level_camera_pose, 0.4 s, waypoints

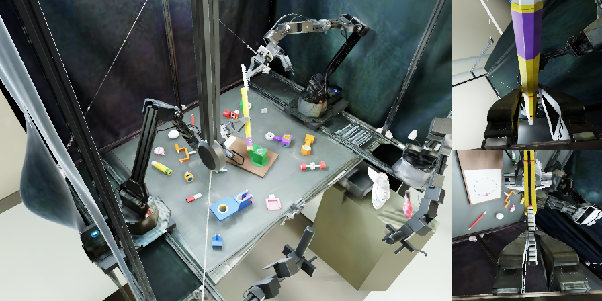R 86 690 1097, -58 65 -49, -15 -68 -72, 7. L 80 811 981, 91 -37 18, 13 67 73, 22. Camera 1017, 0 71 71, 100 0 0
R521672524442565451485432428007 L520703495591463518513567573022

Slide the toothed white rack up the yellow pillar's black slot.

R521672525440564452484432429000 L520703495591462518514567573000
